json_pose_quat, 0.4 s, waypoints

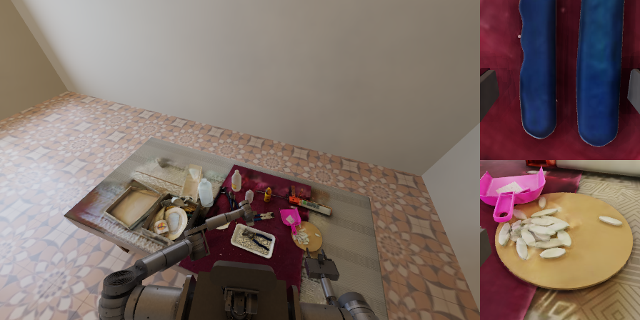R 370 -426 111, 94 -1 -35, -1 -100 0, 80. L 592 -41 22, 25 -19 -95, -94 -28 -19, 66. Camera -78 13 1263, 70 4 -71, 9 -100 3
{"right": {"position": [0.370, -0.426, 0.111], "rotation": [0.002, 0.823, -0.002, 0.568], "gripper": 0.080}, "left": {"position": [0.592, -0.041, 0.022], "rotation": [0.001, 0.782, -0.602, 0.160], "gripper": 0.066}}

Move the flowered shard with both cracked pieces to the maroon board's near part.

{"right": {"rotation": [0.003, 0.823, -0.001, 0.568]}, "left": {"position": [0.589, -0.040, 0.043], "rotation": [0.002, 0.782, -0.602, 0.159]}}
